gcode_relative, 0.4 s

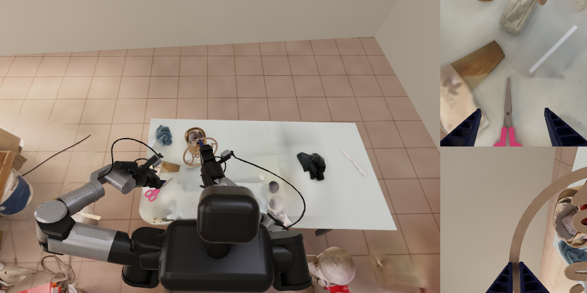R 500 82 242, 94 24 -22, -22 -4 -98, 9. L 372 269 134, 41 -40 -82, -70 -72 0, 65. Camera -109 4 1286, 49 -1 -87, 1 -100 2

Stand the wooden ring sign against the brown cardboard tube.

T1 G91 G1 X-1.4 Y-0.1 Z-3.5 A3.4 B0.5 C-3.6 S0.0
T2 G91 G1 X0.0 Y0.0 Z0.0 A0.0 B0.0 C0.0 S65.5
